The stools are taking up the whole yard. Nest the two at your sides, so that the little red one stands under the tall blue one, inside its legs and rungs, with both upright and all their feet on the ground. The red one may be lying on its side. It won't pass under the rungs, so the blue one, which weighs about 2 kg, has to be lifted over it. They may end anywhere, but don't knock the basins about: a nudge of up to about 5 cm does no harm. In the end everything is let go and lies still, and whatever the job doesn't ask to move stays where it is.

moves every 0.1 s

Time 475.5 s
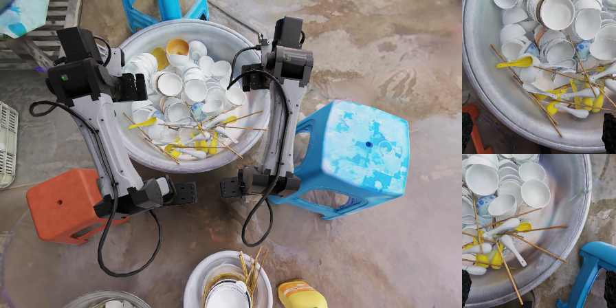C573 R531645351494588546599500513094 L434644338495588546599499514094

R505500496501498499500
R509499492502497498500
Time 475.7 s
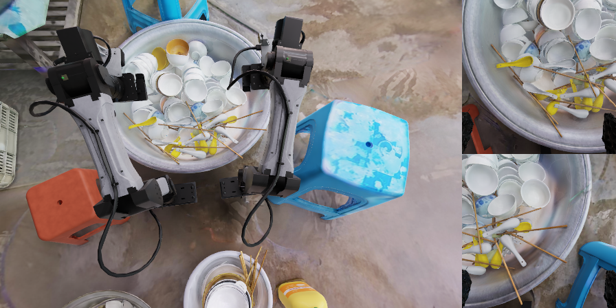C573 R532645351494588546599500513094 L434644338495588546599499514094

R524497481505500497500
R534494470509504497500
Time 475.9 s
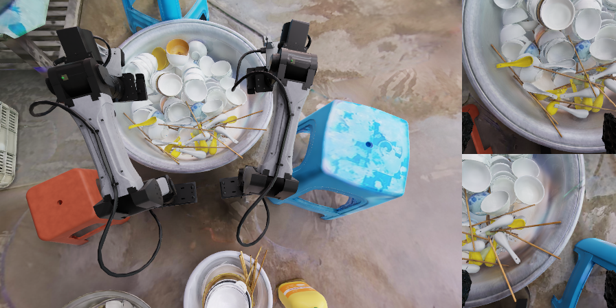C573 R537646349497589546600498510094 L434644338495588546599499514094

R547486458516513496500 L500499502501500500500
R553479454521518495500 L499498504502500500500
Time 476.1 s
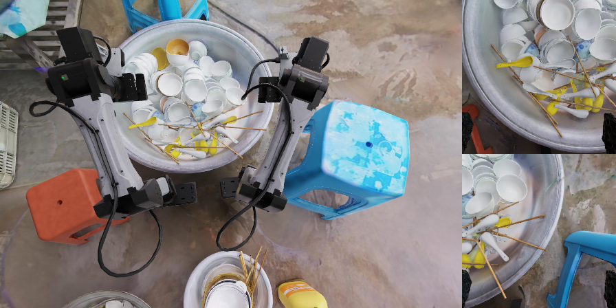C573 R547645340505585552600495497094 L434644338495588546599499514094

R557474454525524493500 L505497511505501499500
R558471458527526490500 L511497518508503499500
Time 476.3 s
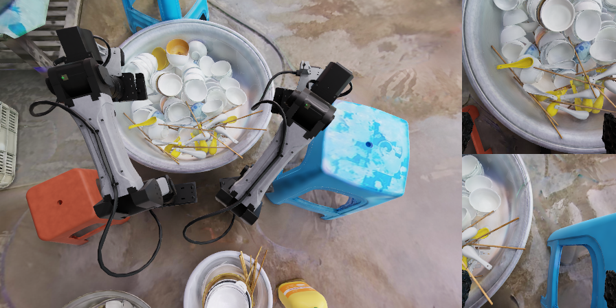C573 R558641330520579558597493476094 L434644339495588547599499513094

R559470460527526486500 L530502526512509496500
R561467462526525482500 L548506531515515494500
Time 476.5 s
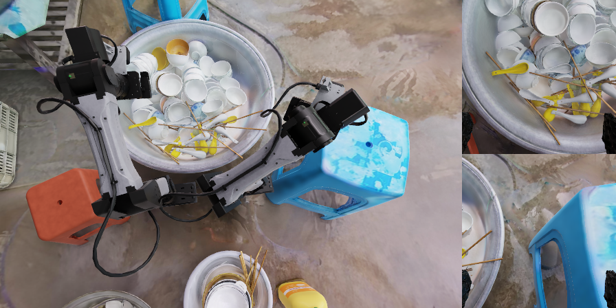C573 R569638320538570560588491454094 L439647342498587549600497508094

R563466459523522479500 L569511529518521492500
R563466457520519477500 L580510527520524489500
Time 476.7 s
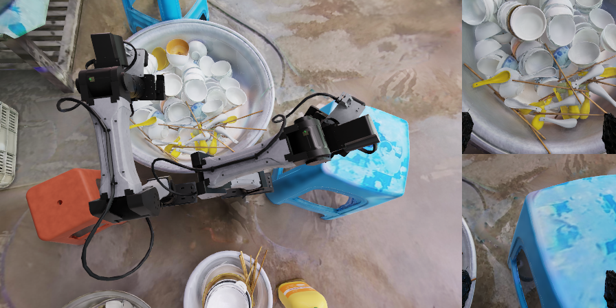C573 R580635311555561557577490436094 L450652345507585552600494496094

R562470453515515476500 L586512525522526487500
R560474450511511475500 L585513525522526486500
